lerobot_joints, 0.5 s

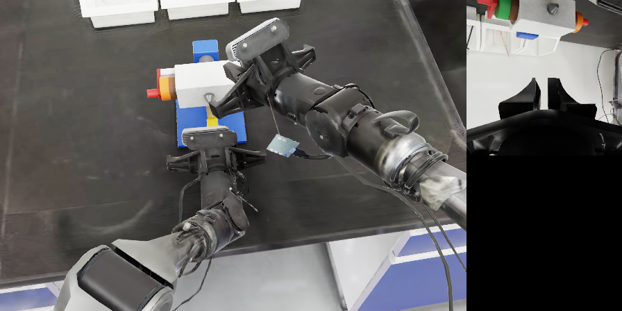R joints 28 111 -89 2 9 -1, 513 -23 249, 80 43 -42, -48 88 0, 7. L joints -41 141 -88 -58 -42 34, 536 14 52, 95 -7 -31, 6 100 -3, 20. Camera 13 50 819, 52 -7 -85, -14 -99 0
{"right_j1.pos": 28.5, "right_j2.pos": 110.9, "right_j3.pos": -88.5, "right_j4.pos": 1.6, "right_j5.pos": 8.8, "right_j6.pos": -0.9, "right_grip.pos": 8, "left_j1.pos": -41.2, "left_j2.pos": 140.7, "left_j3.pos": -87.5, "left_j4.pos": -57.9, "left_j5.pos": -42.5, "left_j6.pos": 34.2, "left_grip.pos": 23}

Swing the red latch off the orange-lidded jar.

{"right_j1.pos": 28.5, "right_j2.pos": 110.9, "right_j3.pos": -88.5, "right_j4.pos": 1.6, "right_j5.pos": 8.8, "right_j6.pos": -0.9, "right_grip.pos": 7, "left_j1.pos": -41.3, "left_j2.pos": 140.7, "left_j3.pos": -87.5, "left_j4.pos": -57.9, "left_j5.pos": -42.5, "left_j6.pos": 34.2, "left_grip.pos": 20}
